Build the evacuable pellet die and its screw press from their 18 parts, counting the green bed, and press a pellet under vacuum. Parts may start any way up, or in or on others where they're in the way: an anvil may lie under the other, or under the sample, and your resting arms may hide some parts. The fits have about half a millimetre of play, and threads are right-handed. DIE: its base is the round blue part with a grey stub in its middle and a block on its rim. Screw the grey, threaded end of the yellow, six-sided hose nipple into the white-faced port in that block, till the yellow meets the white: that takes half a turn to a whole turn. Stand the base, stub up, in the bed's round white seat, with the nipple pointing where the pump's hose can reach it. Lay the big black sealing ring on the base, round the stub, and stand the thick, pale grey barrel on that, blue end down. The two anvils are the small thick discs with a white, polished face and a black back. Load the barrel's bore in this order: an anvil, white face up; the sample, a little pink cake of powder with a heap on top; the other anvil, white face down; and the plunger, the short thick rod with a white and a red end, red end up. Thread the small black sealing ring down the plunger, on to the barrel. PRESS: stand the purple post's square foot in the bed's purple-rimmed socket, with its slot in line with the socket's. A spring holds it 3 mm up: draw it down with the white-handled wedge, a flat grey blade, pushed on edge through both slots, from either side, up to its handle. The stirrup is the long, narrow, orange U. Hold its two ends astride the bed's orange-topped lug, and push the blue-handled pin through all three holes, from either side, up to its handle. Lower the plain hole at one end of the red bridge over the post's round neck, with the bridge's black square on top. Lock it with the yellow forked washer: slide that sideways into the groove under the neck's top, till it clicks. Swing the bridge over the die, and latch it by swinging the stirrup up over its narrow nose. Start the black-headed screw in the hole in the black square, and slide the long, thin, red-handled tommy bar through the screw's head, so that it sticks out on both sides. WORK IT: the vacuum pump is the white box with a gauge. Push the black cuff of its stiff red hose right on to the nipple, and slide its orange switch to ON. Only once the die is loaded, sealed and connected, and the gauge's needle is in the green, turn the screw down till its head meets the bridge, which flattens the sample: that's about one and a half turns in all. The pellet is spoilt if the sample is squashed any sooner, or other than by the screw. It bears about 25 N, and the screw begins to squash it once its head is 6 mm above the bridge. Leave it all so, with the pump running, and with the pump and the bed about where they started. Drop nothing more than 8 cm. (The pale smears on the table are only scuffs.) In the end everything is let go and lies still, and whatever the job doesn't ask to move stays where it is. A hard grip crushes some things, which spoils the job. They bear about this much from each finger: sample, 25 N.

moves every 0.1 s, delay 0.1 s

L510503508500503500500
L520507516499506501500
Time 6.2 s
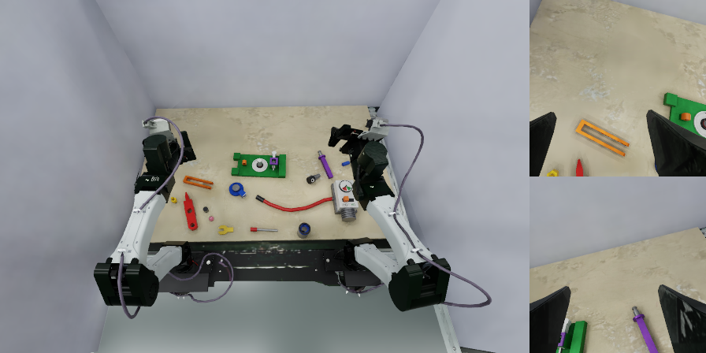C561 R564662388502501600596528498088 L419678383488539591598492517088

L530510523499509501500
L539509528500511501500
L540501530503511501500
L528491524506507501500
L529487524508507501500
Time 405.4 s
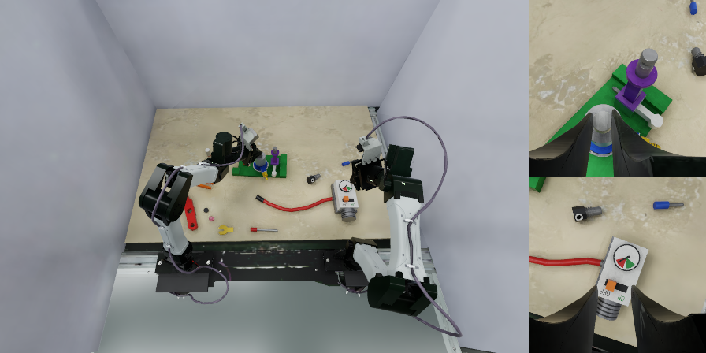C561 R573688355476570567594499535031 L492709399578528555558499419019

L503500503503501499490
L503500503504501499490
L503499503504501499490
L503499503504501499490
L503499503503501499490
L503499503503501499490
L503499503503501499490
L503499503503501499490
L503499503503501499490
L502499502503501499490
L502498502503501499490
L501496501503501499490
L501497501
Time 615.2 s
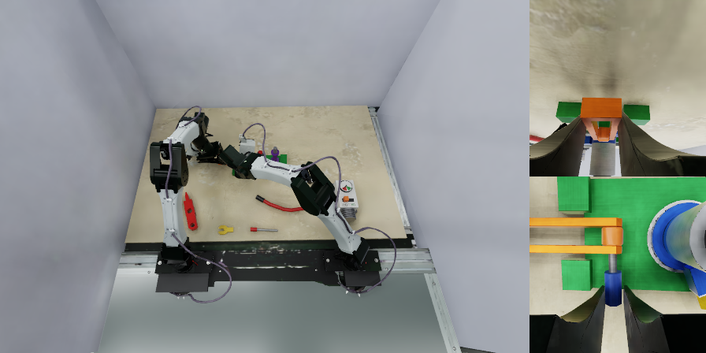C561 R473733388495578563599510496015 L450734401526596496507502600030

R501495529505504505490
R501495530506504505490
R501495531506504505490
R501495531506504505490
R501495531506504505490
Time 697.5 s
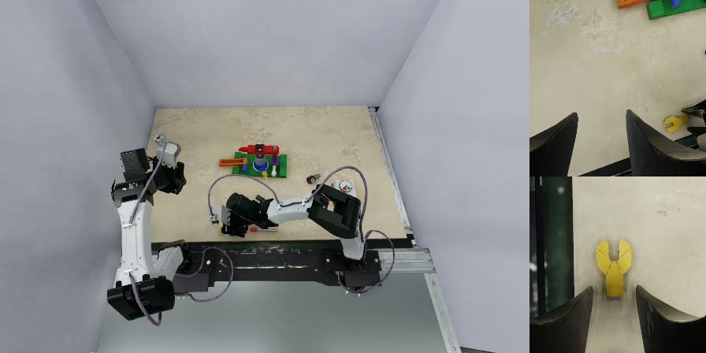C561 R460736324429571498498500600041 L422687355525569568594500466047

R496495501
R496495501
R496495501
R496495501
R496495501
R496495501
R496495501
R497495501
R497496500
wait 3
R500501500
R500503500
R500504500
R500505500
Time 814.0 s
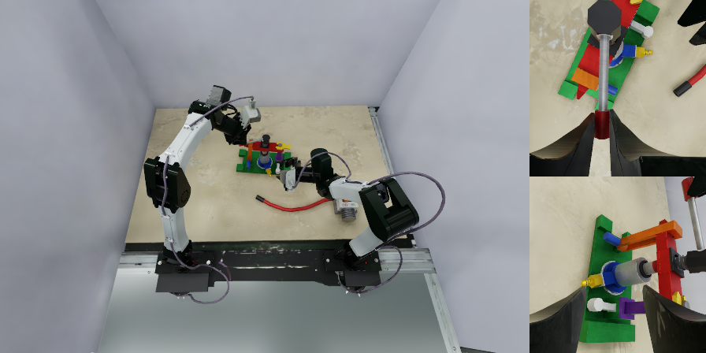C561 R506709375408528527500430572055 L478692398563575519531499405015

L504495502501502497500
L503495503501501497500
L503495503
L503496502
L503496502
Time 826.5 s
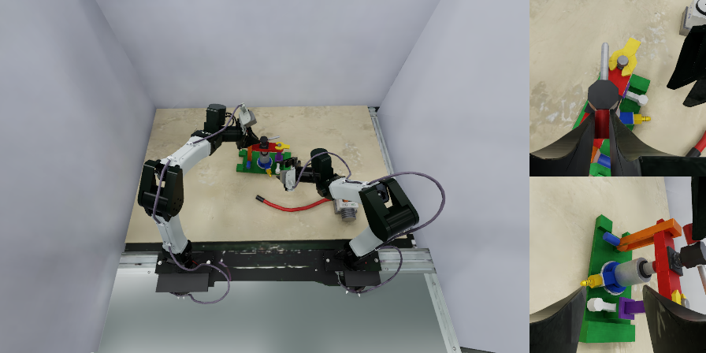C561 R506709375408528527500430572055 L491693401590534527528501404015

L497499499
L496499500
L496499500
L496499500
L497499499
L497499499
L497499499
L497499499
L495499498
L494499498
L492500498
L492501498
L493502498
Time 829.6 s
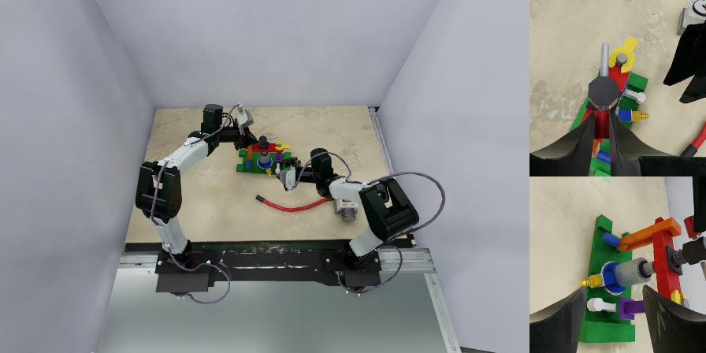C561 R506709375408528527500430572055 L489692400590533527528501404015

hold
L499501501500500501526
L499501500500500500526
L499501500500500500523
L499503501
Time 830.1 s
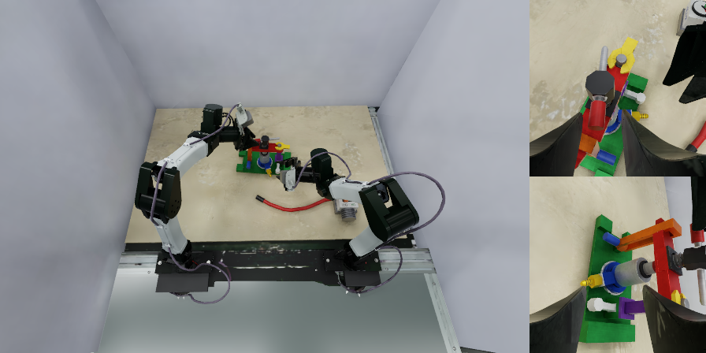C561 R506709375408528527500430572055 L489691400591533527528502404039

L500506501
L500508501
L500508501
L500508501
L500508501
L500508501
L500508501
L500508501
L500507501
L500507501
L500507501
L500507501
L500507501
L500507501
L500507501
L500507501
L492498499497498500500
L483490497496497500500
L473485494496496500500
L467480491495497501500
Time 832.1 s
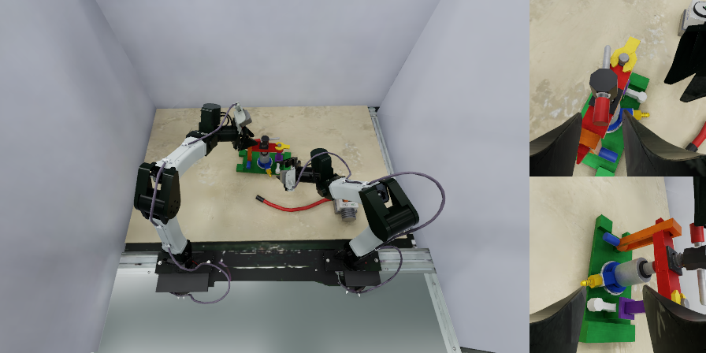C561 R506709375408528527500430572055 L486692401590534529531499405039

L469491491497502504500
L473505493499507508500
L475517495501513511500
L474526496500517513500
L477527494498517512500
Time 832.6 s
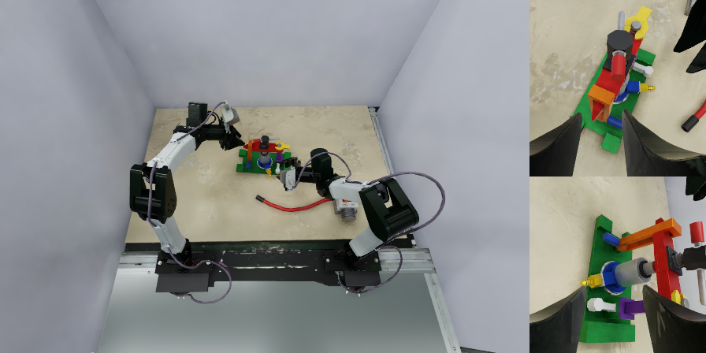C561 R506709375408528527500430572055 L474694402587542525527501404039

L475529486497519509514
L475527479496522506514
L479520478497520503510
L483525480497518500500
L489530478497515499500
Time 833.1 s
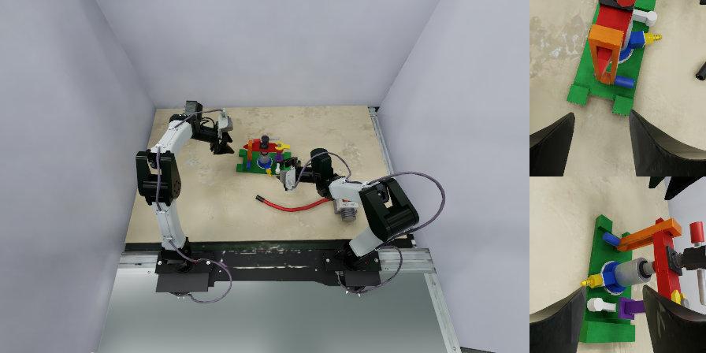C561 R506709375408528527500430572055 L462708401584553508509500400053

L494527483498513497500
L499527486498510497500
L502525488498507496500
L504516489498505496500
L507515490498504496500
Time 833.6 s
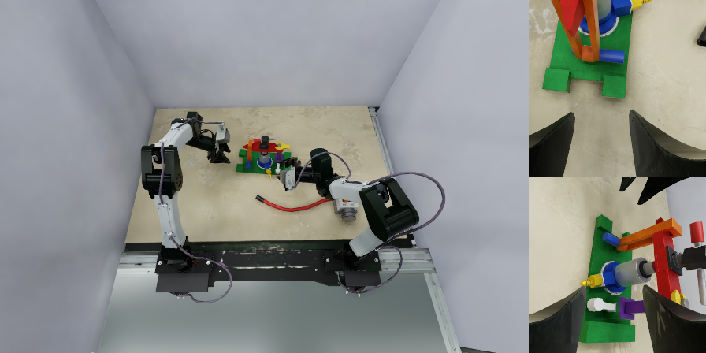C561 R506709375408528527500430572055 L460720397584554498498500400053

L510514492499503496500
L510511493499503496500
L511510494498502496500
L513507495498502496500
L514505494497502496500
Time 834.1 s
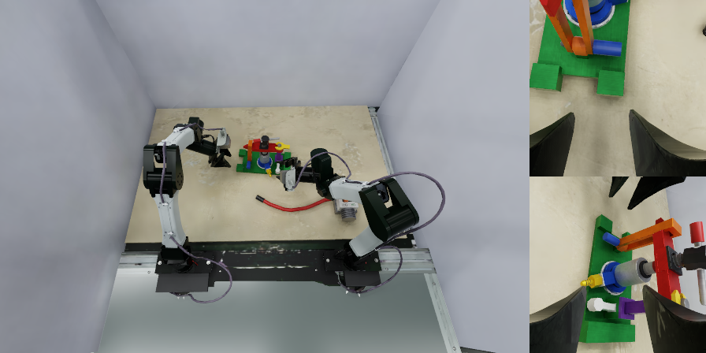C561 R506709375408528527500430572055 L460725397584554499497502400053

L515505492496502496500
L515505492496502496500
L512503491495502496500
L512503491495501496500
L512502491495501496500
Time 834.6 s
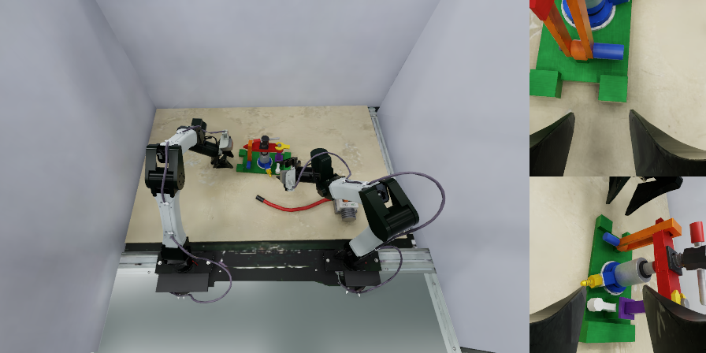C561 R506709375408528527500430572055 L462728397585553498495504400053

L512502491495501496500
L512501491494501496500
L511500491494501496500
L509500491494501496500
L509499491494501497500
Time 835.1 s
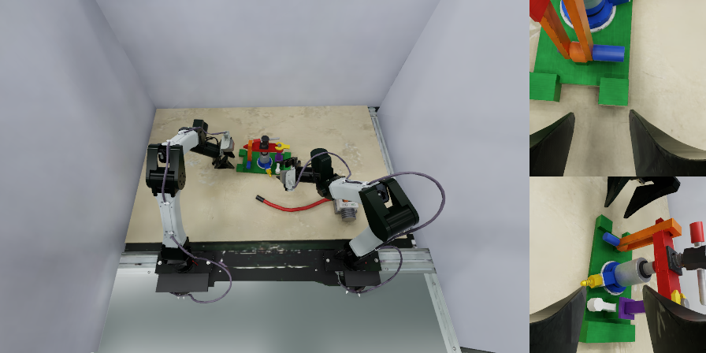C561 R506709375408528527500430572055 L463729397585553498495504400053

L509498491494501497500
L508498491494501497500
L508498491494501497500
L508498491494501497500
L508498491494501497500
L508497491494501497500
L507497491495501497500
L505497493496500498500
L503496496497500498500
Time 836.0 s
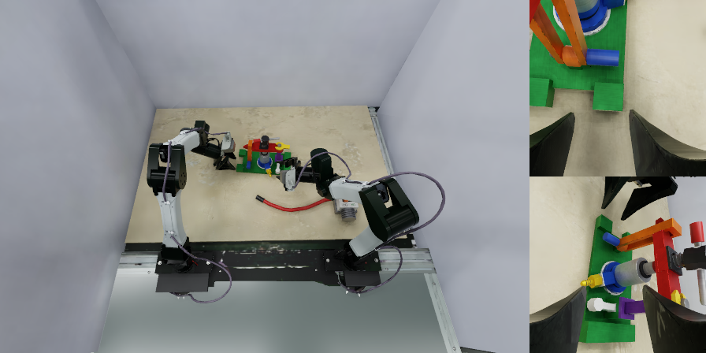C561 R506709375408528527500430572055 L465729396586552496494502400053

L503497496497500498500
L502497496497500498500
L502497496
L502497496
L502497497
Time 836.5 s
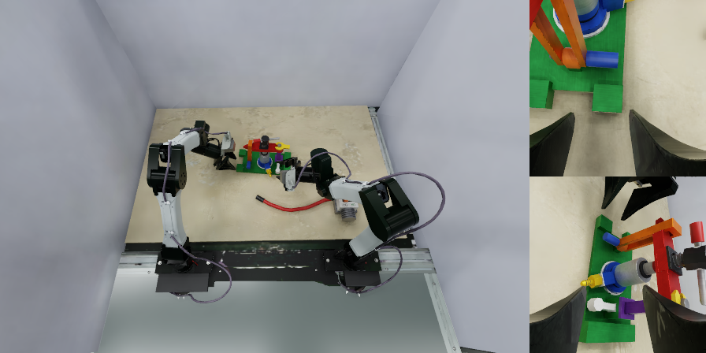C561 R506709375408528527500430572055 L465729396586551496494501400053

L502497497
L502498497
L502497497
L502497497
L502497497
L502497497
L502497497
L502497497
L502497497
L501498498
L501498500
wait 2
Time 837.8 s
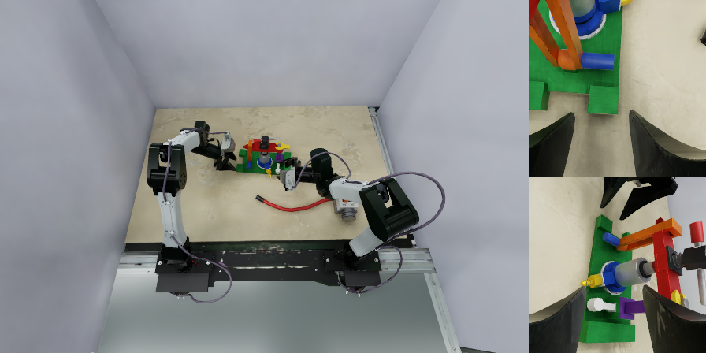C561 R506709375408528527500430572055 L465729395586550495494499400053

hold
L501498501
L504503501501501500500
L507506501501502500500
L506507501
L506507502502502500500
L505506504503502499500
L504504505504502499500
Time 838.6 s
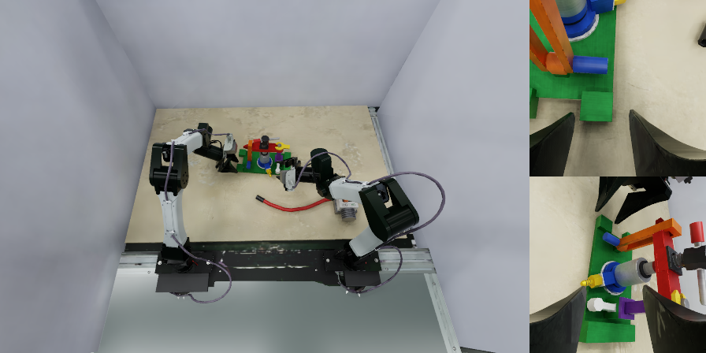C561 R506709375408528527500430572055 L467731393586550492492496400053

L505504505504502499500
L505503505505502500500
L505502506506502499500
L505502506505502499500
L504503505505502499500
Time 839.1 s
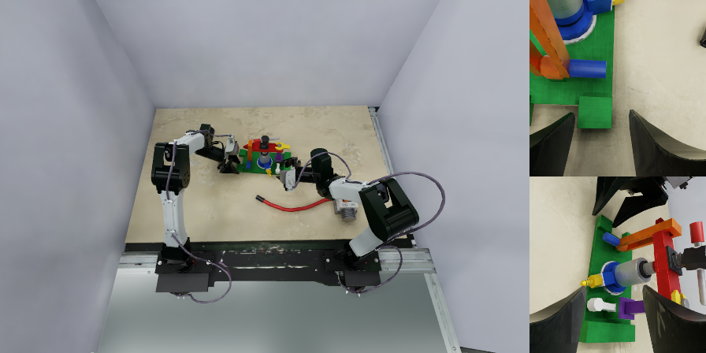C561 R506709375408528527500430572055 L469733393586549490491496400053

L503504505504502500500
L502502505505502500500
L501500506505501500500
L501499506505501500500
L500499506505501500500
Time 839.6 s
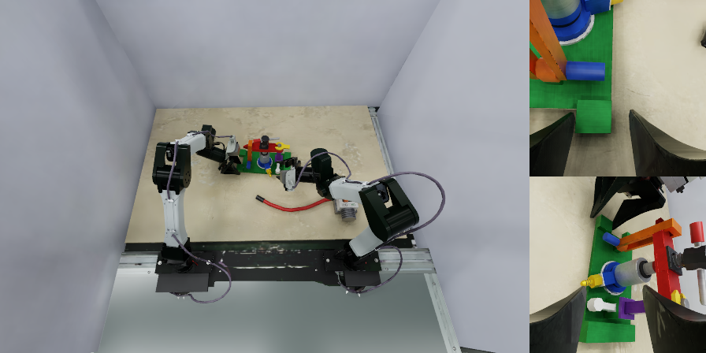C561 R506709375408528527500430572055 L470734393586549489490496401053

L500499506505501500500
L500499506505501500500
L500499506505501500500
L500499506505501500500
L500499506505501500500
L500499505504501500500
L500499504503501500500
L500499503
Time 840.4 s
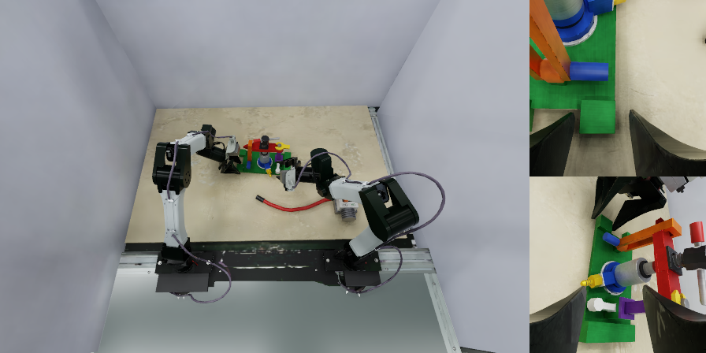C561 R506709375408528527500430572055 L470734394586549490490498401053

L500499502
hold
hold
hold
L500500500501500500462
L500500500501500500462
